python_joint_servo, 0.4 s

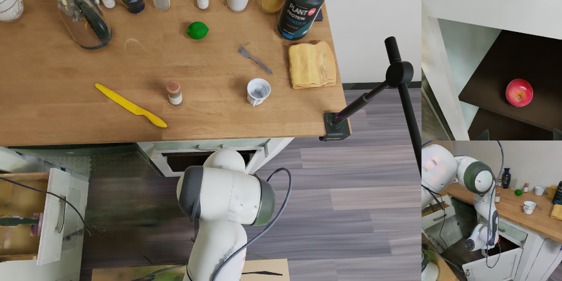R joints -17 55 8 -129 159 134 -149, 464 11 220, 66 22 -72, 34 -94 3, 64. Camera 241 -32 1456, 30 -3 -95, -4 -100 2
arm.servo_j([-0.297, 0.952, 0.142, -2.252, 2.767, 2.336, -2.605])
arm.gripper.move(0.064)

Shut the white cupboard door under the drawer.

arm.servo_j([-0.393, 0.633, 0.052, -2.527, 2.579, 2.369, -2.432])
arm.gripper.move(0.000)
